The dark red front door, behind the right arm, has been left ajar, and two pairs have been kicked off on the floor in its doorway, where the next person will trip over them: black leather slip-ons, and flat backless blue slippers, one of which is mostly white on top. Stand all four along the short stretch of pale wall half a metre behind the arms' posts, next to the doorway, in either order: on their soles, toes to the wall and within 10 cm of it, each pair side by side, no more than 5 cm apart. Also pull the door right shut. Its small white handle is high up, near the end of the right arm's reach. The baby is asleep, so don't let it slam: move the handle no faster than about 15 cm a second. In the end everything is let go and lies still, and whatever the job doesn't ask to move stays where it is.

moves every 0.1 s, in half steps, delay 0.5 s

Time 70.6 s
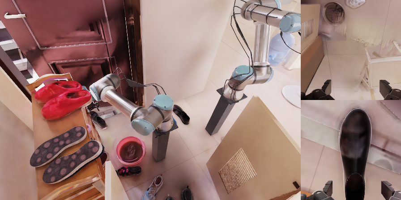C550 R358846497519597482568500573087 L707635386520588456590501543087

hold
hold
hold
hold
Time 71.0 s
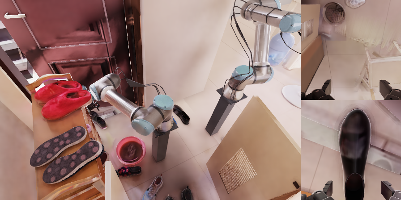C550 R358846498519597482568500573087 L707635386520588456590501543087

R503532495
R504562493500502498500
R509592486
R517614479
R521614478
R521610478
R520596482
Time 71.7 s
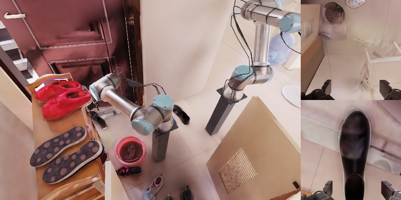C550 R357846498518597482568500573087 L707635386520588456590501543087

R518582484
R515566487
R513552489
R510542490
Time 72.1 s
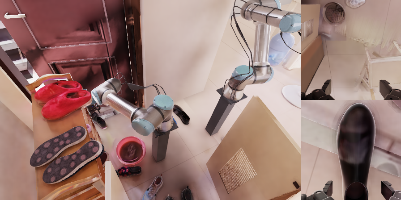C550 R359859496519597482568500573087 L707635386520588456590501543087

R508534492
R508526494
R506520493
R505514495498500500460
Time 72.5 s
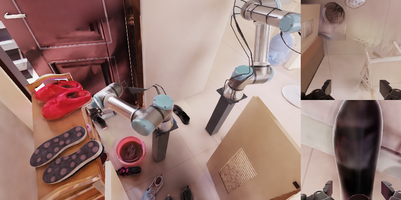C550 R361868494519597482568500573087 L707635386520588456590501543087

R505510495498500500460
R503508495500500500460
R503506497
R503506497500500500460
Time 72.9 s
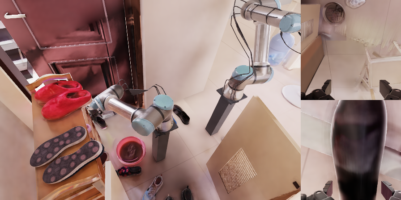C550 R361871494519597483569500573087 L707635386520588456590501543087

R503506497500500500460
R503504497500500500460
R503504497500500500460
R503504497
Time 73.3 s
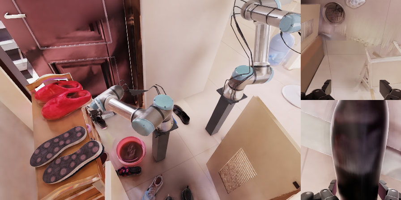C550 R361871494519597482568500573068 L707635386520588456590501543087

R503504497
R503502497
R503502497
R502492498
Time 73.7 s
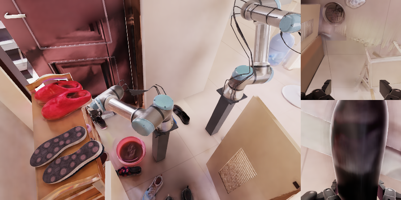C550 R361872494519597482568500573068 L707635386520588456590501543087

R500482498
R498456502
R493430503
R485400511
R483382513
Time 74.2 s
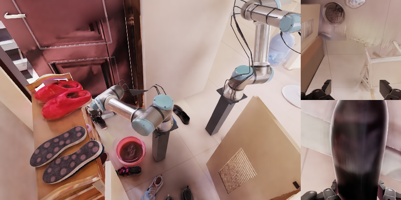C550 R361872494519597483568500573068 L707635386520588456590501543087

R486404509
R488432506
R493458505
R495478503
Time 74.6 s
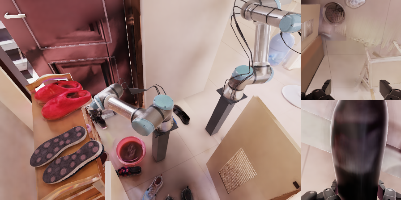C550 R362867494519596482568500573068 L707635386520588456590501543087

R495486503
R495490503
R496494501
R498496502
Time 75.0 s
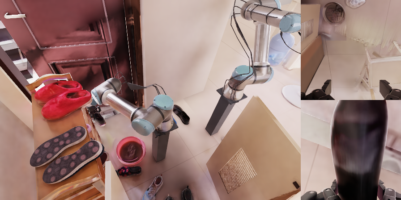C550 R360857494519596482568500573068 L707635386520588456590501543087

hold
hold
hold
hold
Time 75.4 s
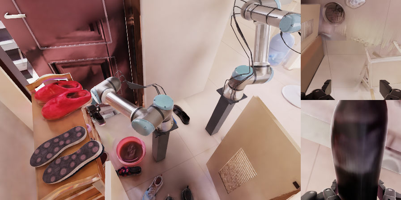C550 R360855495519597482568500573068 L707635386520588456590501543087

R529478500
R559454501498500502490
R607436499495500503490
R648422500493498505490
R682424494490498506490
R705430491490498506490
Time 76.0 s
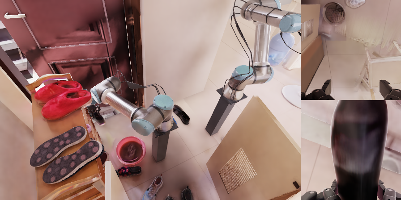C550 R360855495519597482568500573068 L707635386520588456590501543087

R720438488490498508490
R729446486488498508490
R731450482488498508490
R732452478488496508490
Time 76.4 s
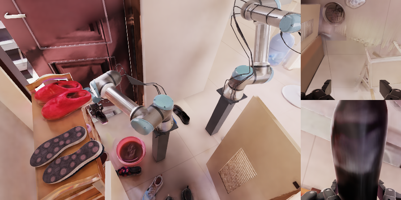C550 R373847495518596480568502573068 L707635386520588456590501543087

R731450474488496508490
R730448472490496508490
R729440467490498506490
R727434465493498505490
